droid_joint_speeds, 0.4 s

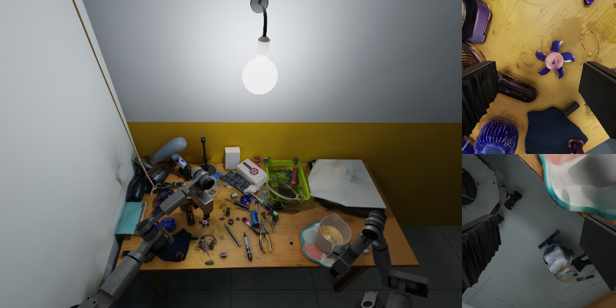R joints 130 -46 -70 -112 81 148 10, 281 -448 115, 0 1 -100, 66 -75 0, 72. L joints -1 93 -51 -31 -56 103 0, 541 147 82, -1 0 -100, -75 -66 0, 72. Camera -89 16 1133, 70 -1 -71, 1 -100 2

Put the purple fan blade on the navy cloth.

[0.00, 0.00, 0.00, 0.00, 0.00, 0.00, 0.00, 0.00, 0.22, 0.03, 0.04, -0.26, 0.03, -0.08, 0.09, 0.00]
